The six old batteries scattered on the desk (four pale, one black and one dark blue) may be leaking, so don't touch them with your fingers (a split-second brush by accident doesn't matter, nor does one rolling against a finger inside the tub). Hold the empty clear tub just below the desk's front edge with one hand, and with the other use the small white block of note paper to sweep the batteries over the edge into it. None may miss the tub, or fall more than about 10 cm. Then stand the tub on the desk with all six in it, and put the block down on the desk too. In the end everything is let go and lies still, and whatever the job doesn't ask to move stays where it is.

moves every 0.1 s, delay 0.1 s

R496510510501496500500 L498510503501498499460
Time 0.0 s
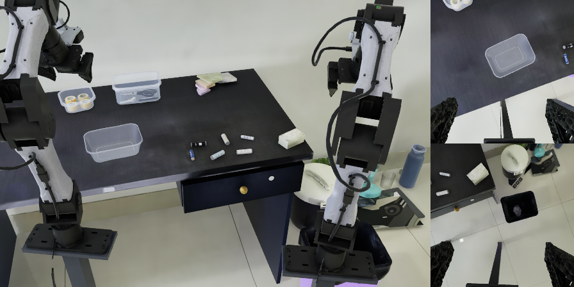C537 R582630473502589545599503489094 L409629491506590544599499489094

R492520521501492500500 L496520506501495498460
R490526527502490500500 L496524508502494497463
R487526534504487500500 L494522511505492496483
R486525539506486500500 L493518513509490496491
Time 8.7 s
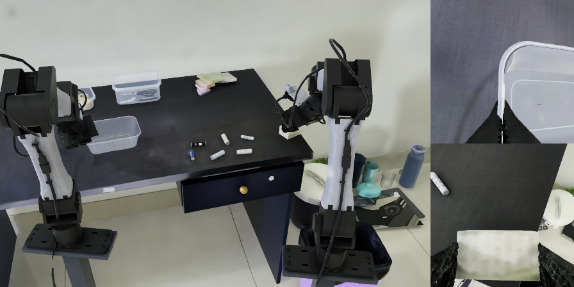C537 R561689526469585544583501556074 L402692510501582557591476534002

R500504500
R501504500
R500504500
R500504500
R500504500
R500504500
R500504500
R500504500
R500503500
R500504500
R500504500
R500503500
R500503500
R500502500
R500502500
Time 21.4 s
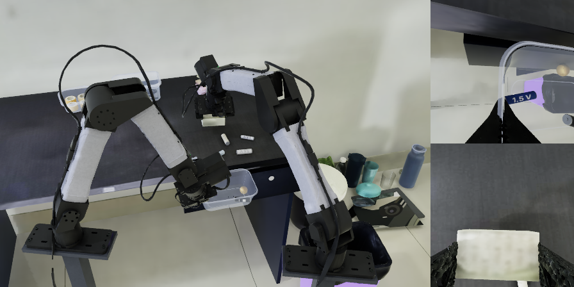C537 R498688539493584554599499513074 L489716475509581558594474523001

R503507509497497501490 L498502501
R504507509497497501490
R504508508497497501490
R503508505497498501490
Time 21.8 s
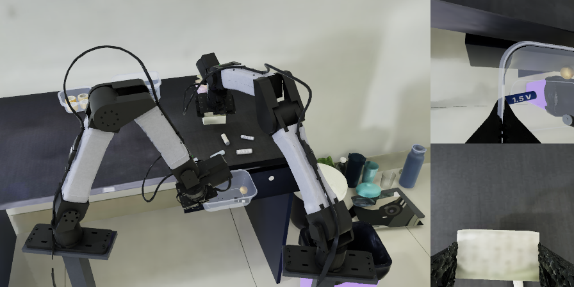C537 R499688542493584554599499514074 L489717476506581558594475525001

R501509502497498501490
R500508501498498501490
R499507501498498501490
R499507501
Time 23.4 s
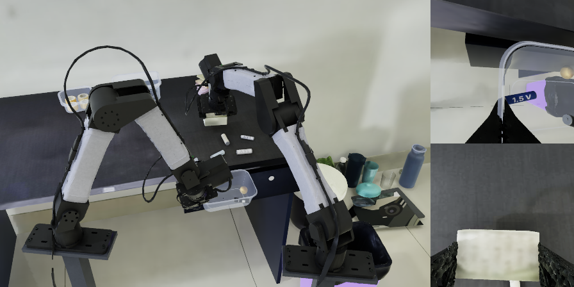C537 R499690543491585552599500516074 L489717476506581559594475525001

R501535498
R502528494
R501516491
R501506482
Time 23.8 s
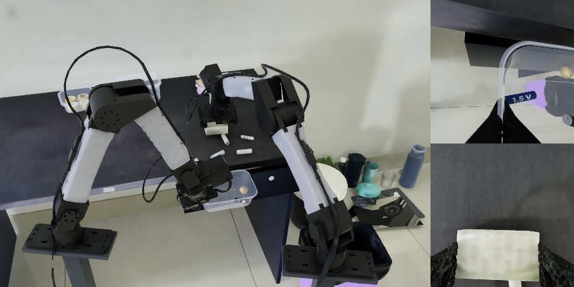C537 R500698541493586550599499516074 L489717475506581559594475524001

R502500472
R506501462
R506500456
R504500453
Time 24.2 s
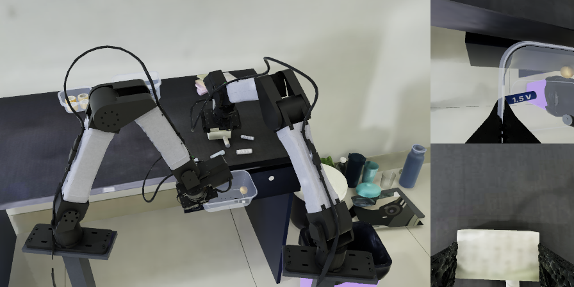C537 R503699535491584553599500516074 L489717475506581559594475524001

R503501452
R504501452
R505500452
R506501452
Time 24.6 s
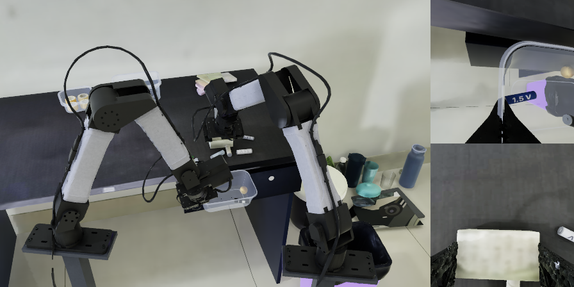C537 R504699523491584553598500517074 L489717475506581559594475524001

R507501451
R508501452
R508501451
R509501452
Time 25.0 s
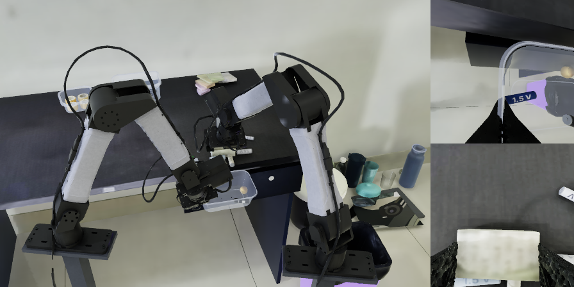C537 R505699511490584553598500518074 L489717475506581559594475524001

R509501453
R508496465
R506491478
R506479489 L502499501
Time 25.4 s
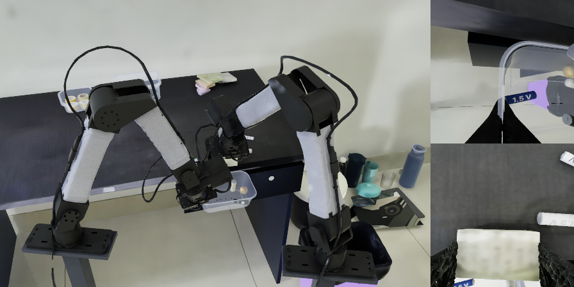C537 R506699500490585552598500518074 L488717475505581558594476525002

R507468493 L502499501
R508466507 L511499500
R508465523503501501490 L520499500
R510473534503499501490 L530499503
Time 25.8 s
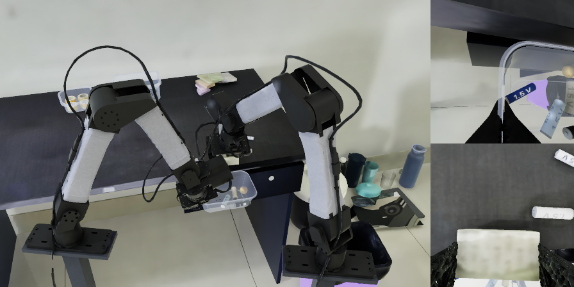C537 R507695500492586550599500517074 L490717475506581558594475524002

R515485539 L530504504
R515497537499497499490 L525509505499499504499
R512506535498495498490 L520511505499499505499
R511505534497494498490 L518511505499499505499
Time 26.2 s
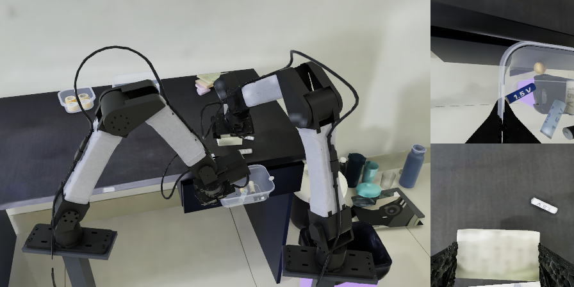C537 R511689515490584554599501516074 L503714477509580559593472524002

R509501536498494499490 L516510505499499505499
R509498538499495499490 L512510505499500505499
R508499534499495499490 L508511505499500504499
R508501528498495499490 L504511503499500504499
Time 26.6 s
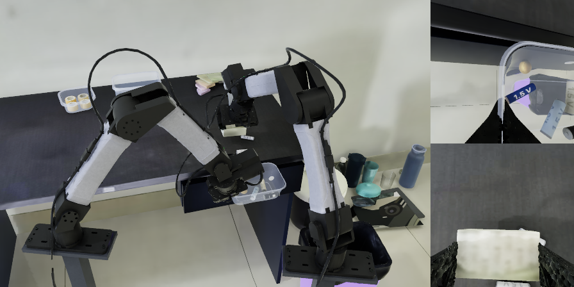C537 R514689529489584553598500519074 L511714479509580559593472524002

R506503521498496499490 L502512503499500505499
R504503510498497500490 L499512502499500505499
R502502507498497500490 L497511501499500504499
R502502507498497500490 L495512500499500504499
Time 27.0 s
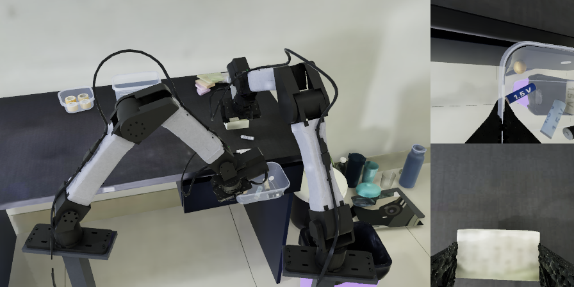C537 R517689537489584553598500521074 L513714480509580559593472524002

R502500511 L495512500499500504499
R503501510 L495511501499500503499
R504502507 L496511501499500503499
R503502506 L496510501
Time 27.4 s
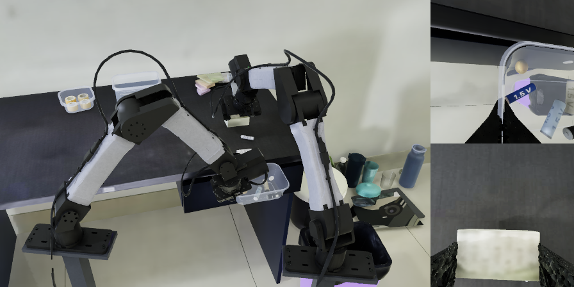C537 R517689540488584552597500523074 L512715480508581559593474524002

R502502506 L498506500
R502502507 L499502500
R502502504
R502502501
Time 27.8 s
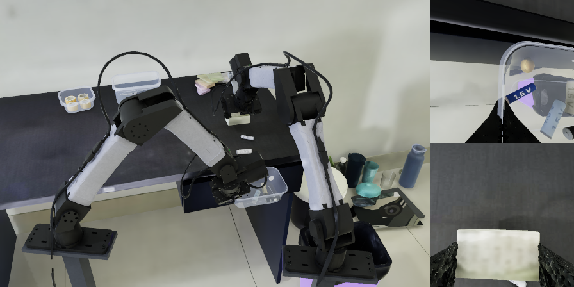C537 R518689543488584552597500523074 L512717480506581558594476524002

R501502499
hold
hold
hold
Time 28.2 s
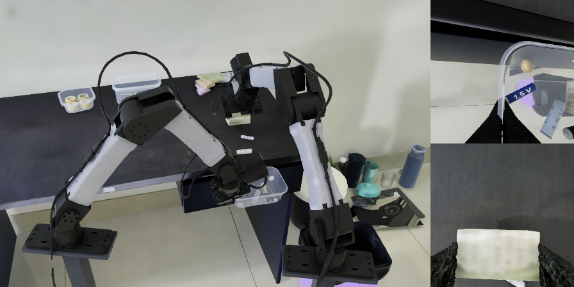C537 R518690543488585551597500524074 L512717480506581558594476524002

R500511500 L499499504
R499522500 L498499507
R499529498 L498499507
R500533496 L499499506
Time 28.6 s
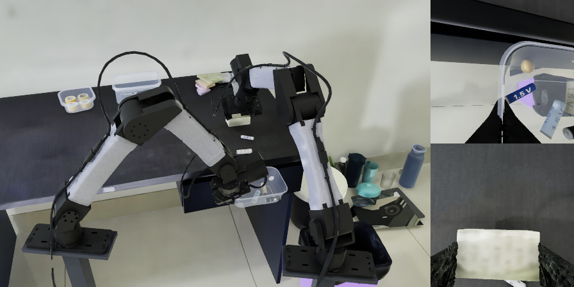C537 R518692543488585551597500524074 L511717480506581558594476524002

R501525491 L500499504
R501513489 L501499502
R502503482504499501490 L501499502
R505500471503499501490 L501499502
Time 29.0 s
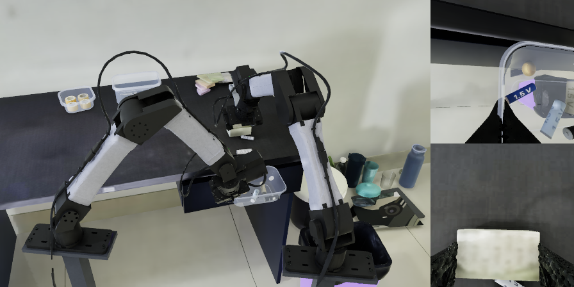C537 R519699540488586550597500524074 L511717481505581558594477524002

R507500459 L501499502
R509500453 L501499501
R509501453
R509501454
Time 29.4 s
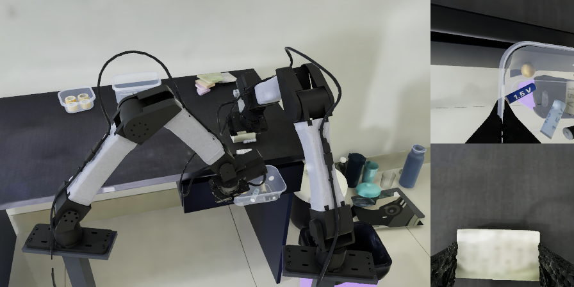C537 R523699531487584552597500524074 L511717482506581558594476524001

R508500453
R507501452
R506501451
R505501451
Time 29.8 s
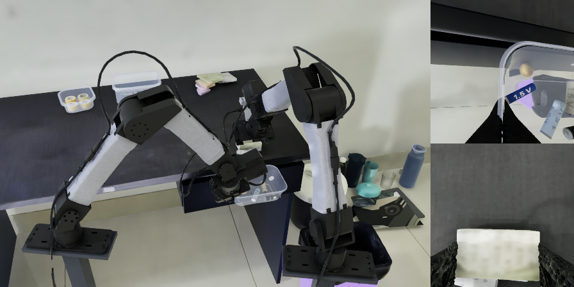C537 R527699519487584552597500524074 L511717482506581558594475524001

R506501452
R505501455
R503501465
R501497476
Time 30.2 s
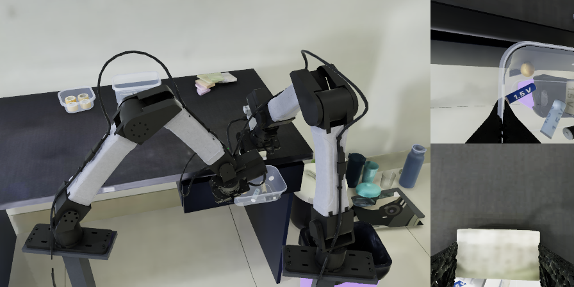C537 R529699508487585552597500525074 L511718482506581558594476524001

R500493485
R499488487 L501498500
R499483487 L501497501
R499479488 L501497501
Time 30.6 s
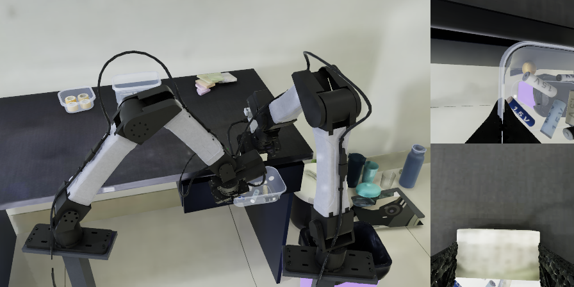C537 R529699505487585551597500525074 L511718481506582557594476524002

R497479492 L501497501
R496477495 L501497501
R495476497503501501490 L501497501
R495474499504501502490 L501497501
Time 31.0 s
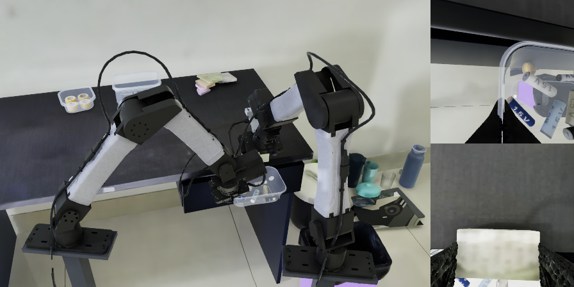C537 R530698503488587548597500525074 L511718481506582557594476524002

R495472500504501502490 L501497501
R495472500505501502490 L501498501
R495475500504501502490 L501498501
R495479499504501502490 L501497501
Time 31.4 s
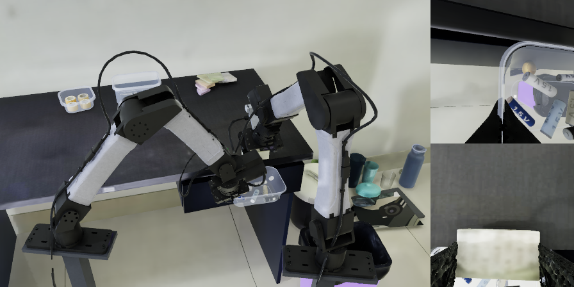C537 R530695503488587548597500525074 L511718481506582558594476524002

R495481499504501502490 L501498501
R495482499504501502490 L501498501
R495482500504501502490 L501498501
R495481500505501502490 L501498501
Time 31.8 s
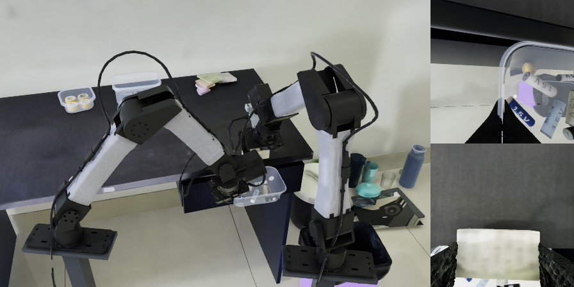C537 R530695503488587547597500525074 L511718481506582558594476524002

R495483501505501502490 L501498501
R497490501503501501490 L501498501
L501498501
R502503500 L501498501
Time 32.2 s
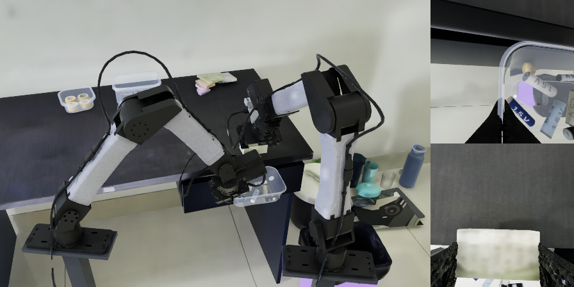C537 R528689503486585551597501525074 L511718481506582558594476524002

R502503500 L501498501
R502503500 L501498501
R502503500 L501498501
R501503500 L501498501
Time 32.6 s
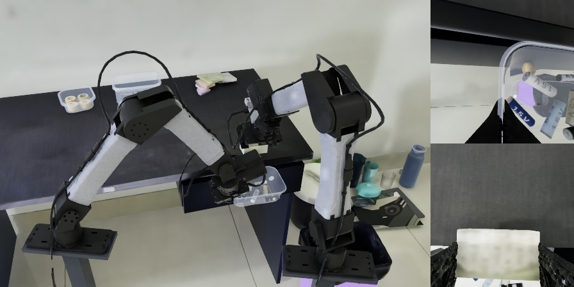C537 R529689503486585551597501524074 L511718481506582558594476524002

R501503499
R501503499
R500503499
R500503499
R500503499
R500503499
R500503499
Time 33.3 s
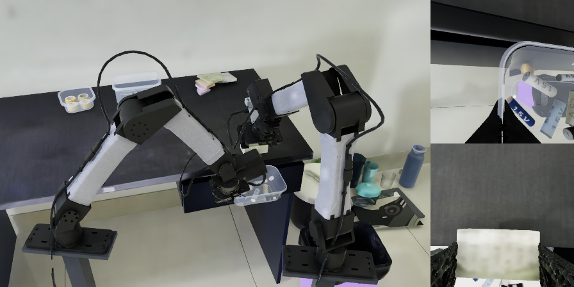C537 R529689503487585552597501524074 L511717482506581558594476524002

R500503499
R500503499
R500503499
R500503499
R510502511 L502501491
R520502522 L504501483
R521500526 L504501481
R524494534 L503497481
R523491536502498502490 L500493484
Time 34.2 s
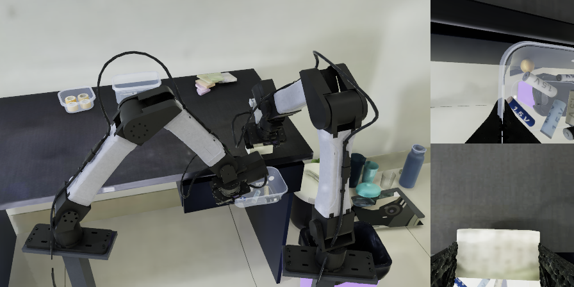C537 R534692507490586550598499522074 L512717479506581558594476524002

R524492538501497502490 L497489487
R527494537500497502490 L492478490
R527496535499496502490 L486472489
R526496533499496502490 L481468489
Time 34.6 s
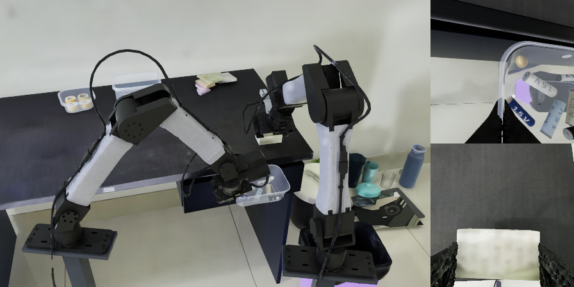C537 R543691520491585552598498520074 L513711477508581558594474524002

R522500529499495502490 L476469489
R519504524499495502490 L471473488499499504499
R515506520499496502490 L469478488499499505499
R510513513498496502490 L467484498498500506499
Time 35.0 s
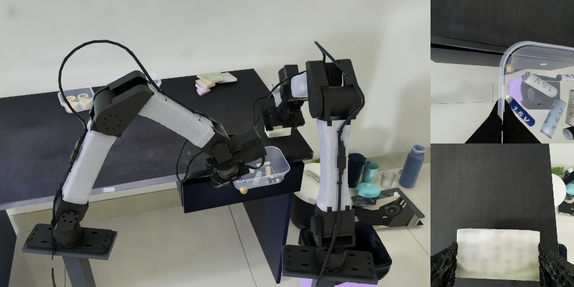C537 R550692529491585552598498521074 L510695476511579560592470524002

R506517510499497503490 L467488508498500506499
R503515506500497503490 L469499521498500506499
R501509507501497503490 L469510532497501506499
R501504508503498503490 L473517533497502506499
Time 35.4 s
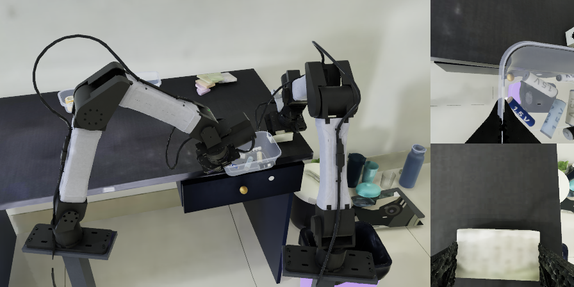C537 R552698530490587549598498522074 L503686481509578561591469526002

R501501507503498503490 L480519531496504505499
R502500506503498503490 L487516531496506502499
R502501505502498503490 L491515533497506500499
R502501504502498503490 L491516535497506499499
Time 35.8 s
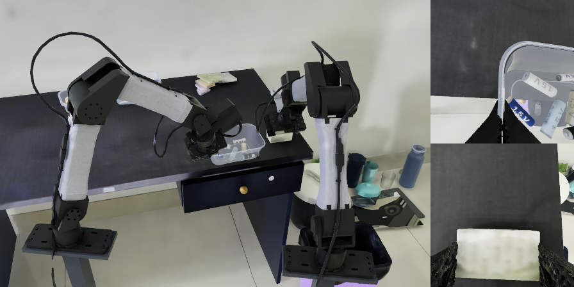C537 R552699531490586550597498523074 L494687494504579561592474529002

R502501503501499503490 L492517535497506499499
R502502503501499503490 L494518535497507499499
R502502502 L497522532497507499499
R501502501 L501524529497507499499
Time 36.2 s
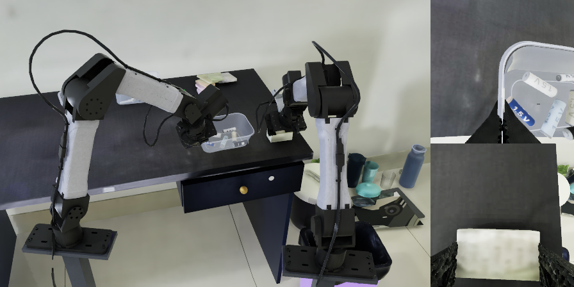C537 R553699532489585551597499523074 L487687507503579561592474529002

L506526524497507499499
L510525518497507499499
L513526512497507498499
L514527508497506497499
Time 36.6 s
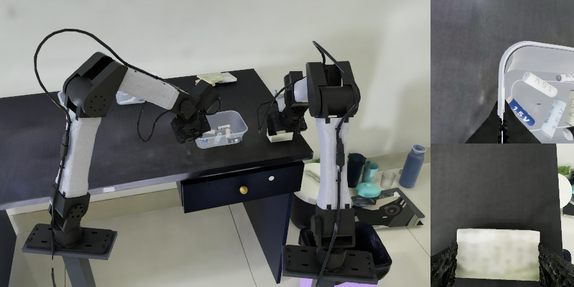C537 R553699533487585551597501524074 L483689514503580560593475528002

L514529506497505497499
L513530505497505497499
L512530504497504497499
L512530502497504497499
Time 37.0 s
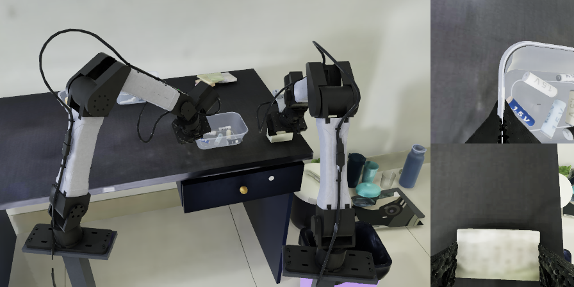C537 R553699532487585551597501524074 L484692516504580560593475527002

L511531500497504498499
L510532499497504498499
L508531498497504498499
L507530497496504499499
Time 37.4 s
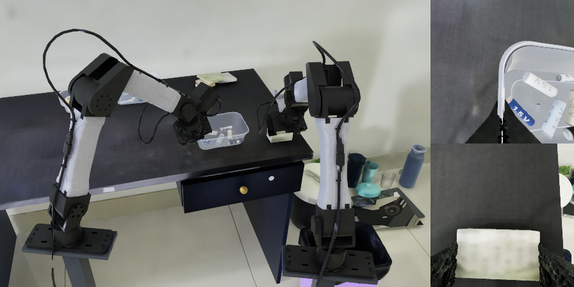C537 R553699532487585551597501524074 L485693517505579561593473526002

L506530495496504499499
L505531495495504500499
L505531494495503500499
L504531494495503500499
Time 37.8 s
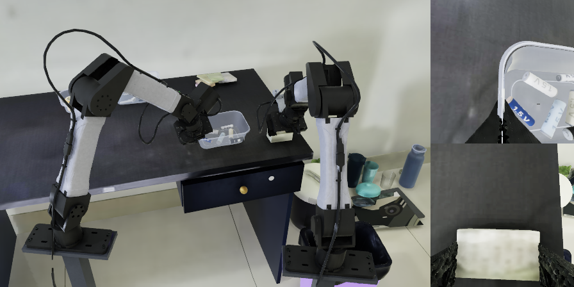C537 R553699532487585551597501524074 L486693518506578562593472526002

L503528494495503500499
L502517495497503500499
L504505499
hold
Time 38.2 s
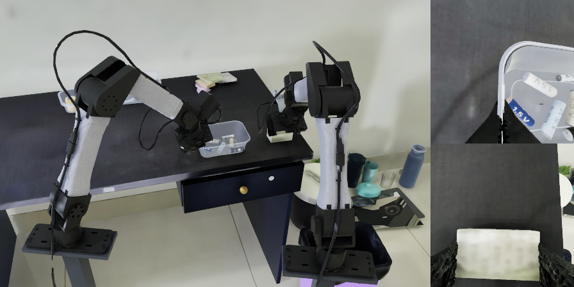C537 R553699532487585551597501524074 L486700516508581558593474525002

hold
hold
hold
hold
R500500500500500500522 L499500500500499500514
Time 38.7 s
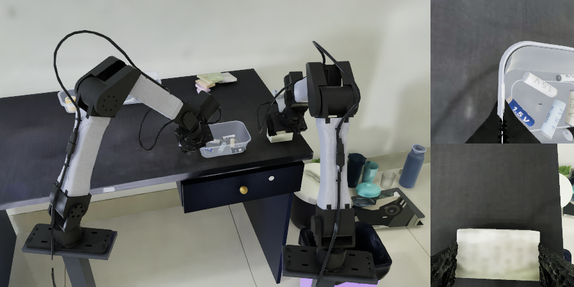C537 R553699532487585551597501524074 L487700516509581558593473524001

R500500500500500500522 L499500500500499500511
R500500500500500500517 L499500500500499500508
L498502498
L497502498
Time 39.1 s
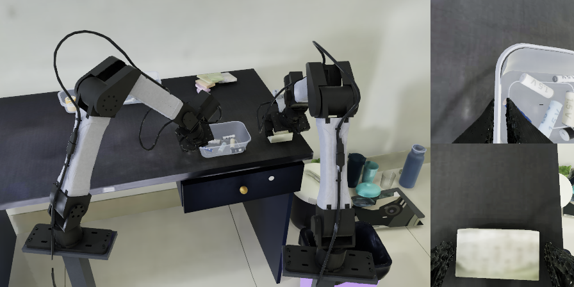C537 R553699532487585551597501524093 L487700517509580559593472523013

L497502498
R500493500 L495496498499500502524
R500486500 L494490497499500501524
R500478500 L492484497499500501513
R500470500 L491477497
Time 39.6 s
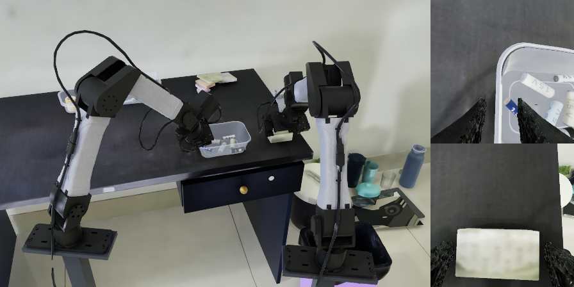C537 R553699532487585551597501524093 L487700517509581559593473524036

R500455502 L491470497
R500444504 L491464498
R500446503503500500500 L494466500
R500445501503500500500 L492461500
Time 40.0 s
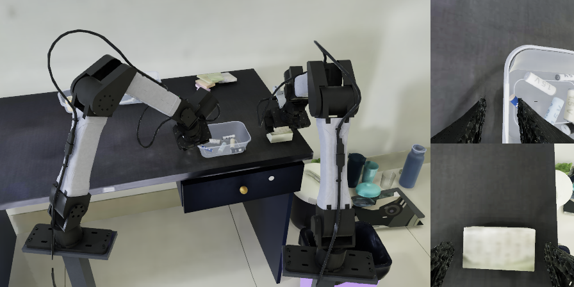C537 R552694532487586549597501524093 L485697516507581558594474524036

R501448499 L490455499
R501458498 L492454500
R501465497 L495455502
R501473496 L499462502
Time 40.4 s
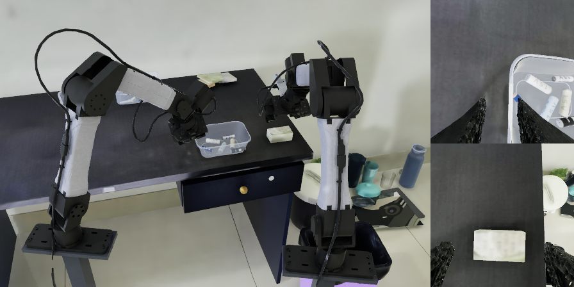C537 R552686533487586550597501524094 L482691515506582557593475526036

R501476497 L498468501
R501475499 L498469501
R501475500503500500500 L499466502
R500476502504500500500 L500466503502501497500
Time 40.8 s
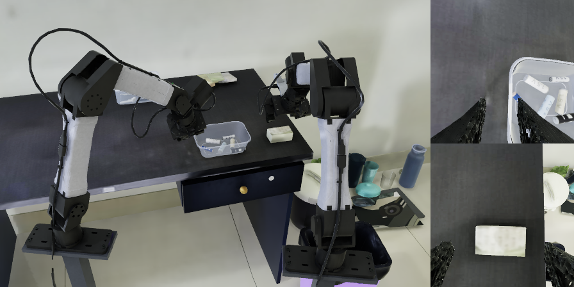C537 R552685532487587548597502524094 L481688514505582556594476526036

R501482502503500500500 L501468503503502497500
R501492501 L502471503502502497500
L501474503502502498500
R501505499 L501474503502502497500
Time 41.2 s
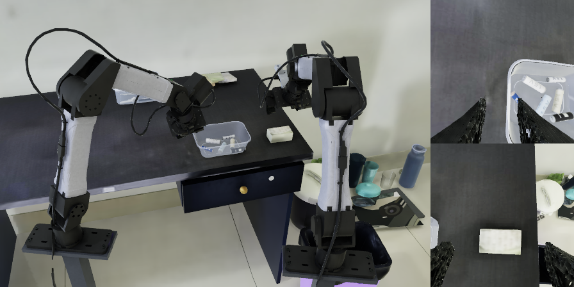C537 R552678533486585552597501524094 L480686514505583556594476526036

R500505500 L502474503503502497500
R500505500 L502477503503501497500
R500504501 L502485502
R500504501 L501495501
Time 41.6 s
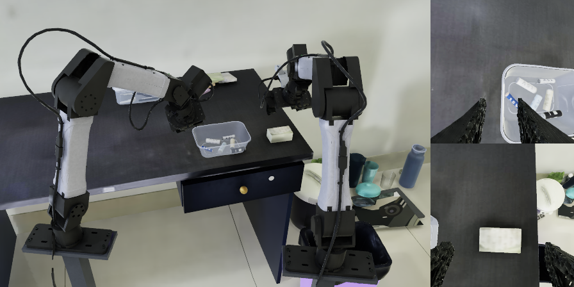C537 R552678532487585551597501524094 L481680515508581558593473525036

R500504501 L499503499
R500504501 L499504499
R500504501 L499503499
R500504501 L500503500
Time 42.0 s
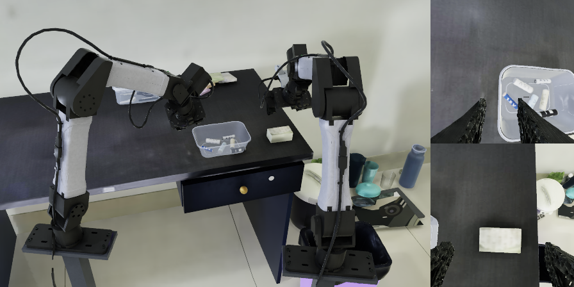C537 R552678532487585551597501524094 L481679515508581558593473524036

R500504500 L500503500
R500504501 L500503500
R500504500 L500503500
R500503501 L500503500
R500503500 L500503500
R500503500 L500503500
L500503500
L500503500
L500503500
L500502500
L500502500
L500502500
L500502500
L500502500
L500502500
L500502500
L499502500
L500502500
L500502500
L500502500
hold
L500502500
hold
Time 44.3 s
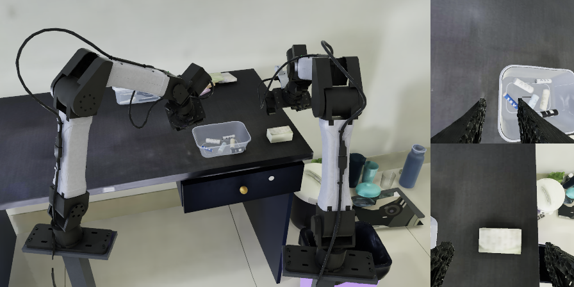C537 R552679533487585551597501524094 L481679515508581558593473524036

done
